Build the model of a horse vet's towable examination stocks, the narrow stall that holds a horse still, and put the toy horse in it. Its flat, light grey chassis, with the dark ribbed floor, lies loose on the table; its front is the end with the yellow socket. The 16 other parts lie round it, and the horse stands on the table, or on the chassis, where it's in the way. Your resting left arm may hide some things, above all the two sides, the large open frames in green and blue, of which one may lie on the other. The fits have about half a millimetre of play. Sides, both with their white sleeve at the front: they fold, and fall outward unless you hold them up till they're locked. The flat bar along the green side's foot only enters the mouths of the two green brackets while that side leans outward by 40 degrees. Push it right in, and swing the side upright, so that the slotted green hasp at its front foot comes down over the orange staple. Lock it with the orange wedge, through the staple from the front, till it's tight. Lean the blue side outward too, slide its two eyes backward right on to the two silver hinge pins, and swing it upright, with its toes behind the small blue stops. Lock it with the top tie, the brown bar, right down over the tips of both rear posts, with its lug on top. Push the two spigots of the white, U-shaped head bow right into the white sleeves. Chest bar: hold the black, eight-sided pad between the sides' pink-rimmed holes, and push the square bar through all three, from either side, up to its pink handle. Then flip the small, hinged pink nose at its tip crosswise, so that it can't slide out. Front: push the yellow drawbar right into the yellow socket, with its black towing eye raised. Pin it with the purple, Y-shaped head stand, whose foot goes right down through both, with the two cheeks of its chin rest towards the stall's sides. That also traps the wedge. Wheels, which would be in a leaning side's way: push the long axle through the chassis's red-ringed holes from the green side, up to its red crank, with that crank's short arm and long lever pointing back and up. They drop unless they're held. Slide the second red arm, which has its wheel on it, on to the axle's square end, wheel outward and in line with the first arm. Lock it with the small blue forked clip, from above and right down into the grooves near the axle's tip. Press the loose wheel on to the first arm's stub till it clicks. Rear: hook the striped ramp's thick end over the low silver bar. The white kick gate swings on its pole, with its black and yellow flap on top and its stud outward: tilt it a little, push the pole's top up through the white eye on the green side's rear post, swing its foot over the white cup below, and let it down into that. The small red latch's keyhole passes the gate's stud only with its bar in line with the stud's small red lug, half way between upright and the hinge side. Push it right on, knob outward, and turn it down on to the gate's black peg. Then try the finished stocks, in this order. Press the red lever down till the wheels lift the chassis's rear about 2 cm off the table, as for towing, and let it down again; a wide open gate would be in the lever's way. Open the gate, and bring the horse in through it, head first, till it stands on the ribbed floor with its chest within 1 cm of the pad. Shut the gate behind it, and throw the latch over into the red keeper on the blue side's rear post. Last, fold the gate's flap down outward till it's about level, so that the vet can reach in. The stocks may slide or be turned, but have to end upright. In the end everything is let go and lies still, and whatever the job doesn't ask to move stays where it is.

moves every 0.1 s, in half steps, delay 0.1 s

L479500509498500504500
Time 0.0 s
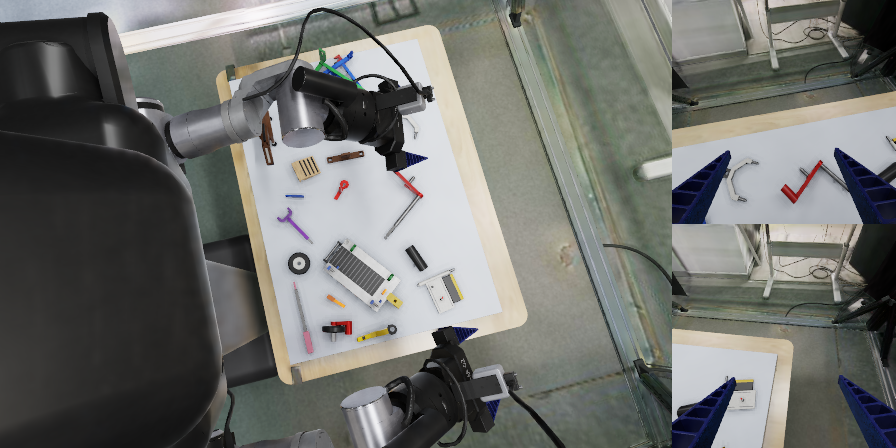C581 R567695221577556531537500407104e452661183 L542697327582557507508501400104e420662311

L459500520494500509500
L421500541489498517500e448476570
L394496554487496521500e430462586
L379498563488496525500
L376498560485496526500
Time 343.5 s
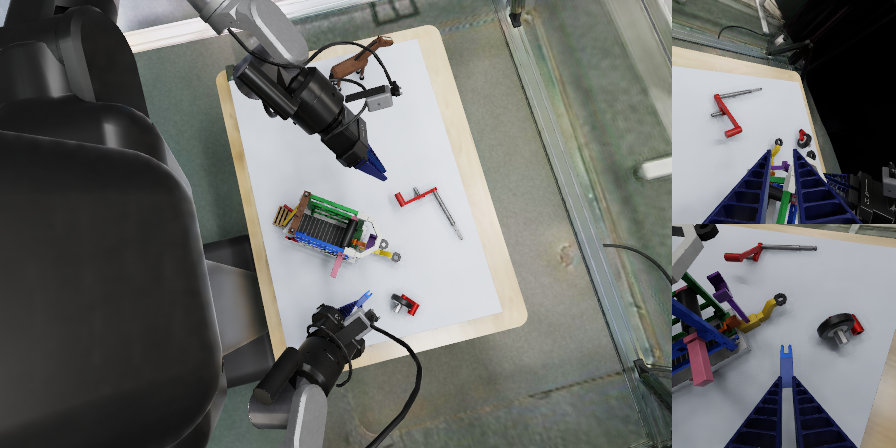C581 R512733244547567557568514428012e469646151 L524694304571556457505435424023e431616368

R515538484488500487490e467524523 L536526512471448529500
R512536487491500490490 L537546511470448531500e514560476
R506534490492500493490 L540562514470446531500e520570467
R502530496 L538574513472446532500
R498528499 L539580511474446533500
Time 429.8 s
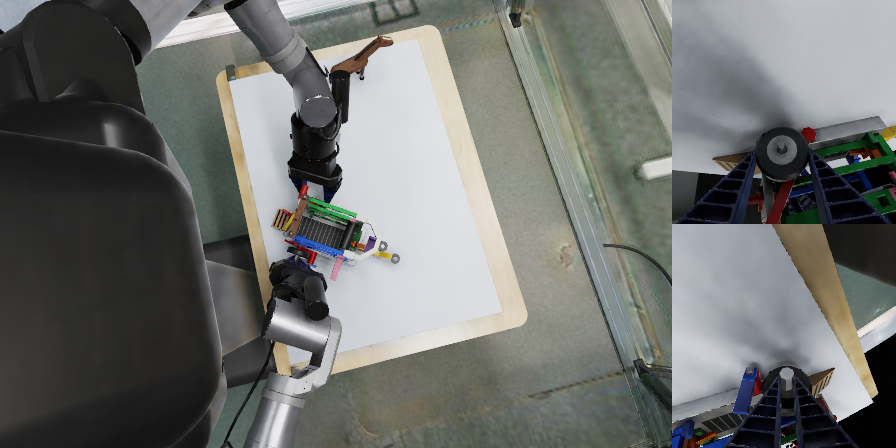C581 R475743269485591540410471533013e467660177 L487744301501587450592480467052e456629357

R502498505 L500500500500500500490
R502498505
R502498505
R502498505 L499500497
R502498505
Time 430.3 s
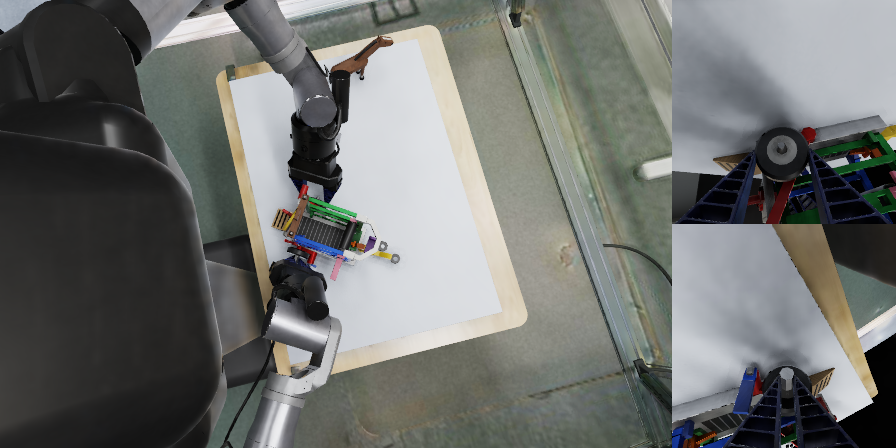C581 R475743269485591540410471533013e467660177 L487744301501587450592480466052e456629357

R502498505 L499500497
R502498505 L499500497
R502498505 L497500497
R502498505 L499500497
R502498505 L499498497
R502498505 L499498497
R502498505 L499500497
R502498505
R502498505 L499500497
R502498505
R502498505 L499500497
R502498505 L499500497
R501498503502500501514 L499498497
R501498503502500501510
R500500500502500501507
R500502496
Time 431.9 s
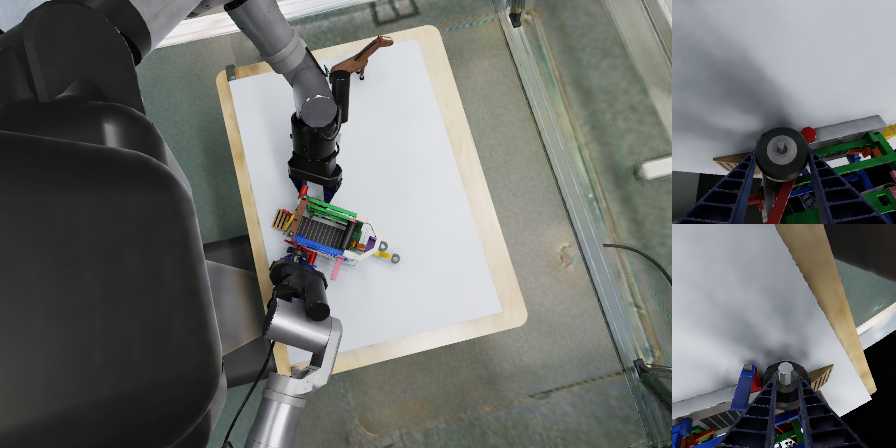C581 R475743270485590541410470532023e467659176 L487744301500587450592480466052e456629357

R503490488
R503478482 L501500503
R504460480 L503500503
R503450482 L502500505
R503458488 L504500506
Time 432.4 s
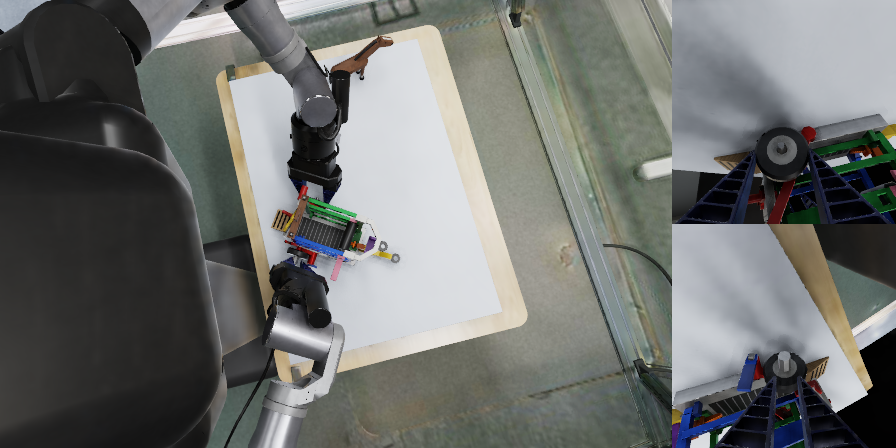C581 R476737267485590541410470532023e468658173 L486744301500586450592480466052e456629357

R501472492 L503500508
R499488493 L503500508
R500498494 L503500508
R499504493 L503500508
R498504495 L503500508
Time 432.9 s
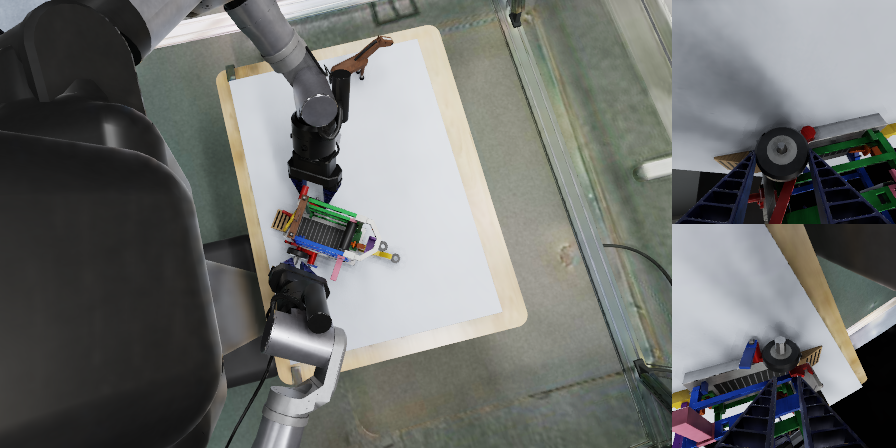C581 R477731267485590542410470532023e468657171 L487743301500586450592480466052e456629357

R498504495 L502502505
R498502495
R498502495
R500504496
R498504495
R498504495
R500504496
R500504496
R498504495
R500502496
R500502496
R498504495
R500504496
R500502496
R498502495
R500504496
R500504496
R498504495
R500502496
R500502496
R500502496
R500502496 L499500497
R500502496 L498500495
R499502497 L496500494
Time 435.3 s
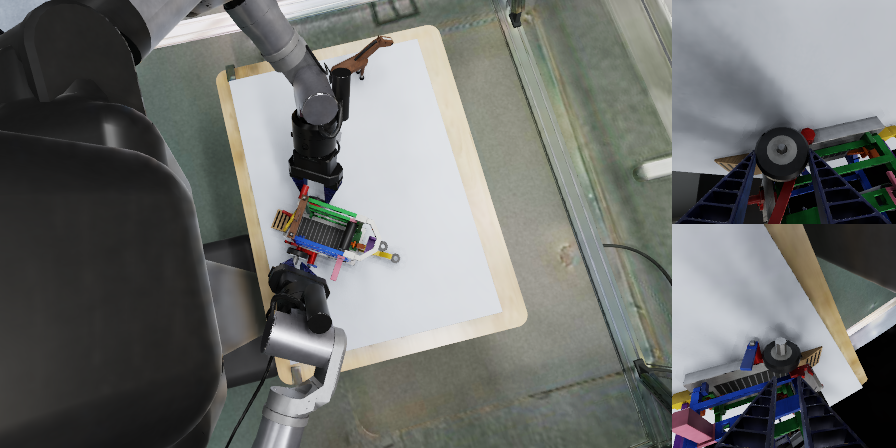C581 R477731266484590541410470532023e468657171 L487744302501587450592480467052e456629357

L496500494
L498500495
L497500497
hold
hold
